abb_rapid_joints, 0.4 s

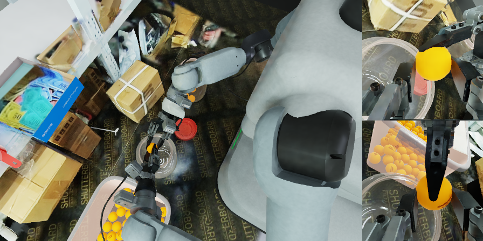R joints -42 76 -28 95 -26 -2 -47, 317 255 275, 3 85 -53, 75 33 57, 37. L joints 100 -46 -47 -99 -52 34 55, 316 257 279, 46 -79 -42, -41 -60 69, 37. Camera 114 382 1009, 20 -36 -91, -87 -49 0
T_ROB_R: MoveAbsJ [-41.6,76.3,-27.7,95.0,-26.2,-1.9,-46.7], vmax, fine, tool0;
T_ROB_R: g_MoveTo 37.4;
T_ROB_L: MoveAbsJ [99.6,-45.8,-47.2,-98.6,-51.7,33.6,54.6], vmax, fine, tool0;
T_ROB_L: g_MoveTo 37.3;

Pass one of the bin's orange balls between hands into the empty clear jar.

T_ROB_R: MoveAbsJ [-41.6,76.5,-27.8,95.0,-26.2,-2.2,-46.9], vmax, fine, tool0;
T_ROB_R: g_MoveTo 32.1;
T_ROB_L: MoveAbsJ [104.7,-40.7,-49.6,-98.8,-56.3,31.3,53.9], vmax, fine, tool0;
T_ROB_L: g_MoveTo 54.1;
